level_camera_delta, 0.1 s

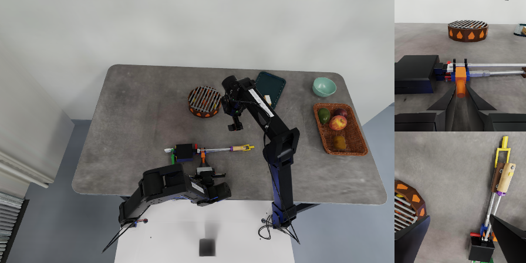R 154 838 529, -7 99 7, 19 8 -98, 87. L 46 944 370, -8 28 96, 100 2 8, 11. Camera 979, 2 87 49, 100 -2 0

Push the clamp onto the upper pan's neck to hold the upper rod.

R482510492497503498501 L500501500502499499489
